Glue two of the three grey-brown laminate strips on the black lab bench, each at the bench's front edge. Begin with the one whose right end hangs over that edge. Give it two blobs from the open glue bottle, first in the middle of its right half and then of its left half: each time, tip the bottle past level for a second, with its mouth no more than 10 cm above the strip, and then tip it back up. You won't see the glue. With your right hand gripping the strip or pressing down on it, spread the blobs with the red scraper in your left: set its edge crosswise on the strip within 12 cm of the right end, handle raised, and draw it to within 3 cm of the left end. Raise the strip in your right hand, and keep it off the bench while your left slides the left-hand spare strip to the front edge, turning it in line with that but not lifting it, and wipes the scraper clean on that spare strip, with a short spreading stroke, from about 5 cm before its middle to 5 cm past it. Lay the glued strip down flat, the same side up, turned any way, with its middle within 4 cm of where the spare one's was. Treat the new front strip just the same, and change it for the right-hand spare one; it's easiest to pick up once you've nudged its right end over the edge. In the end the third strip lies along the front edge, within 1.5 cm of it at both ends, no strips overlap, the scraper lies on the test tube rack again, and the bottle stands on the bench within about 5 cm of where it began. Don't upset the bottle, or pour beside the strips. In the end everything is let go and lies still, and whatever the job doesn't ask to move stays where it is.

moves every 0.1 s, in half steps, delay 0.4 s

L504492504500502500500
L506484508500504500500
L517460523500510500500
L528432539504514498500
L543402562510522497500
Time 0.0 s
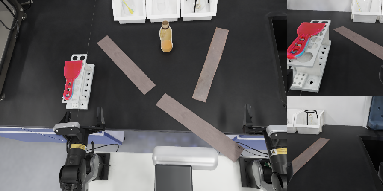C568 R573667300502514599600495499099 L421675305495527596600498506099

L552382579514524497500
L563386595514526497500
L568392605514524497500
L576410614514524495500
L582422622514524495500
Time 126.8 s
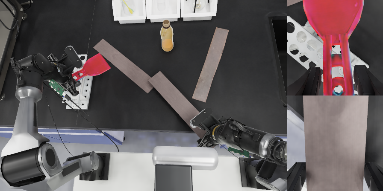C568 R537701288489598517581499559064 L411668333505595531564520426035

R608488504502536502490 L466540500511434475490
R604488493502536502490 L472542503509448482490
R595490481502534502490 L482538509507466488490
R587492473504534502490 L489536511506480492490
R569494472504528502490 L495532512504488496490
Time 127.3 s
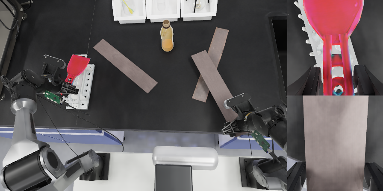C568 R563698294494598519595499532064 L402675329503593537597506475035

R555494475504524502490 L497532512504494496490
R535494484504516502490 L497528512
R522496491504510504490 L497522512
R508498500504504504490 L497516512
R500498506 L497514512
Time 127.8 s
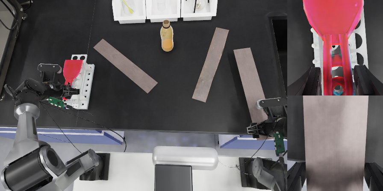C568 R581697288499598521600499506064 L400681328502592540599503489035

R498498508 L499512512
R498496508 L499510510
R499496510 L499508510
R497496510 L499508510
R496498508 L499508510
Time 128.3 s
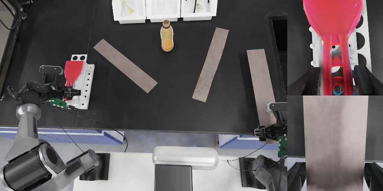C568 R584696286500597523600499502064 L400683329502591541599503489035

R498498508 L498504508
R500498506 L498504506
R502498506 L498504504
R502498506
R502498504
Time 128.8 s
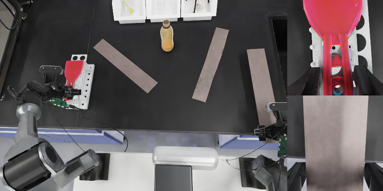C568 R583696286499597523600500502064 L400684329502591542599502490035

R502498504
R502498504
hold
hold
hold
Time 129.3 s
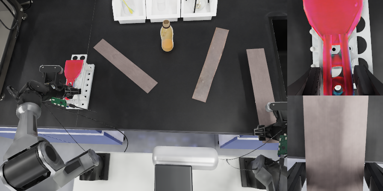C568 R583696286499597523600501502064 L399684330503591542600501490035

hold
L500498498
L502492498
L502494498498500500521
L500494498498500500521
L500494498498500500517
L502494496
L502494496
L502496496
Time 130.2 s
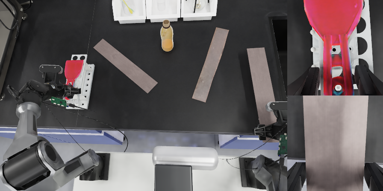C568 R583696287499597524600500502064 L399684330503591542600501491045

L502496496
L502496498
L502496500
L502486500
L500478500
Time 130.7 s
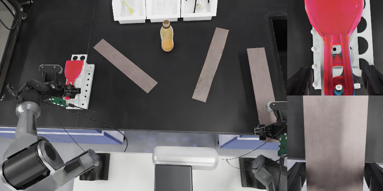C568 R583696287499597524600500502064 L399684330503591541600501491054

L513460515500502500500
L528446529500504500500
L557442555498508498505
L582446574494512498505
L609462586492512496506
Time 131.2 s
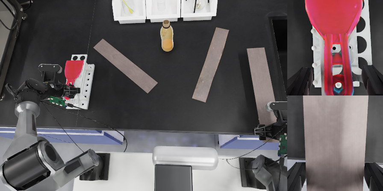C568 R583696287499597524600500502064 L399682330503592540600501491054

L625474590492512496500
L638486583492510498505
L646490577494510500500
L653496562496508502500
L657500552500506502500
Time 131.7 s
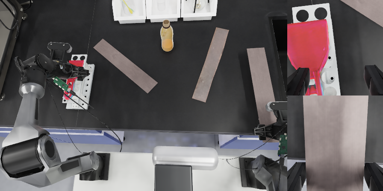C568 R583696287499597524600500502064 L417671346508593536598499482062

L660504536502506502506
L660506526504506502506
L659508512506506502506
L658508502508506502500
L658510490508506500500
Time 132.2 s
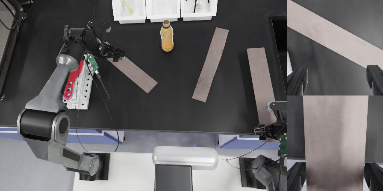C568 R583696287499597524600500502064 L447672358510595531597498475066

L655510480510506499500
L653512468512506499506
L650512460512506497506
L646512450514506495506
L643510444514506493500
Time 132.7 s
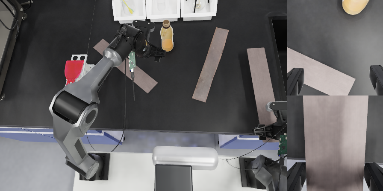C568 R583696287499597524600500502064 L486680358511595530595499470073

L637510439516508491500
L633510433515508489500
L609508442515508489500
L590504453515508489500
L557490477516506491500
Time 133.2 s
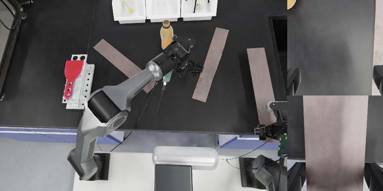C568 R583696287499597524600500502064 L514690347511595530594499466082

L532476496514504491500
L514462509514502493500
L509452516514502493500
L507450516514502493500
L505450516512502493500
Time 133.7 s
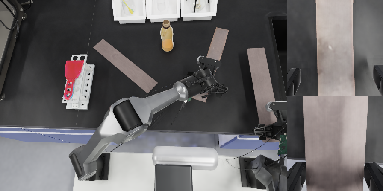C568 R583696287499597524600500502064 L534702333514594531592499462082

L505450514512504493500
L503450514512504493500
L503454512510504493500
L502464508508502494500
L500482504
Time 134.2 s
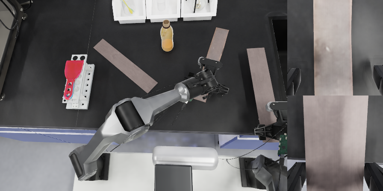C568 R583696287499597524600500502064 L534702334514593533593499463082

L498496502
hold
hold
hold
hold
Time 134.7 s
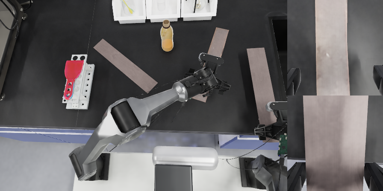C568 R583696287499597524600500502064 L535696335518591537592497461082

hold
L500516500
L498532500
L496548502500502500500
L496558504
L496554504
L496550504
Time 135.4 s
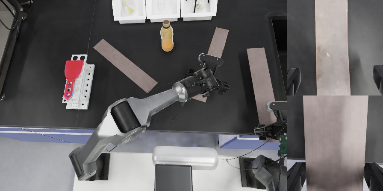C568 R583696287499597524600500502064 L534698335518591537592497460082

L496538504
L498532504
L496524504
L496518504
L496516502
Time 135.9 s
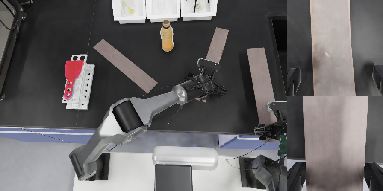C568 R583696287499597524600500502064 L534706335519591537591497459082

L496514502
L496512502498496502484
L496512502498498502484
L496510502498498502492
L496506502
